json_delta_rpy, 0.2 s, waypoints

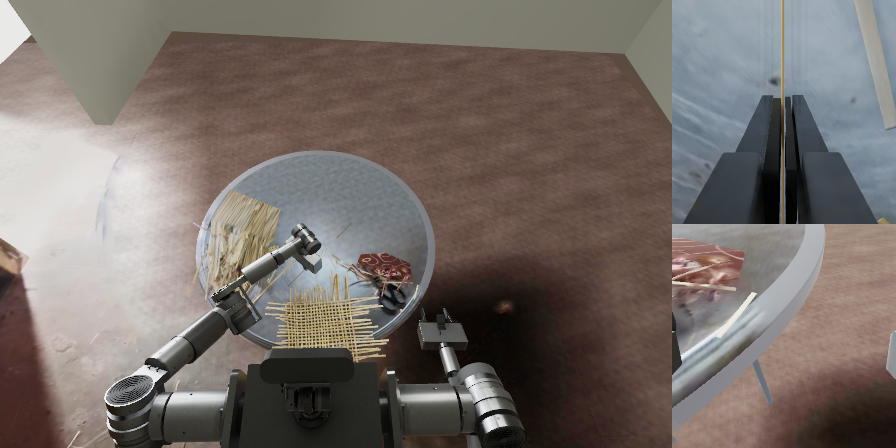R 369 -427 65, 92 -1 -40, -3 -100 -2, 80. L 580 60 27, 4 -1 -100, -66 -75 -1, 1. Camera -93 -40 1353, 56 -2 -83, -2 -100 1

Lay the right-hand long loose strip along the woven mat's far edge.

{"right": {"position": {"x": 0.0, "y": 2.0, "z": 1.8}, "rotation": {"roll": 0.1, "pitch": 0.1, "yaw": 0.0}}, "left": {"position": {"x": -20.0, "y": 0.4, "z": 50.0}, "rotation": {"roll": -0.8, "pitch": 0.2, "yaw": -0.4}, "grip": 0.00}}
